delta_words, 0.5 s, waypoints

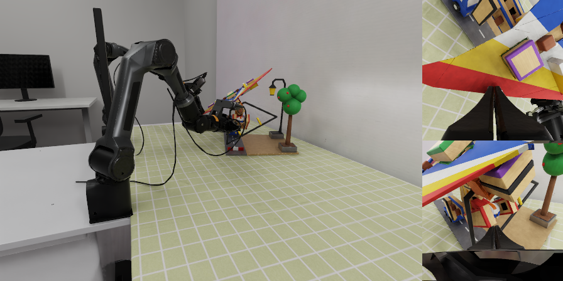R 92 203 910, 63 19 75, 76 6 -65, 0. L -41 166 1010, 67 74 -4, 59 -56 -58, 0. Camera 319, 0 28 96, 100 -1 0

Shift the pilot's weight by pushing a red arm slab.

R right 0 tipaway 0 L down 1 near 2 tipaway 0
